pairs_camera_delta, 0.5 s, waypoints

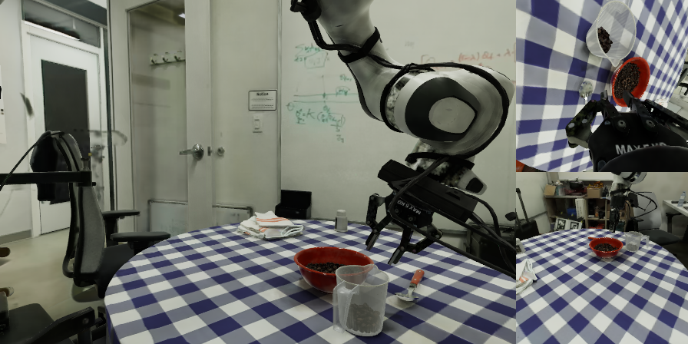R 236 152 593, -36 87 34, -73 -49 49, 41. Camera 294, 0 -100 -8

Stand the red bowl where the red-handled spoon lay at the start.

position x=-19 y=+45 z=+19 rotation rx=-0.1 ry=-0.1 rz=+0.2 grip=-1
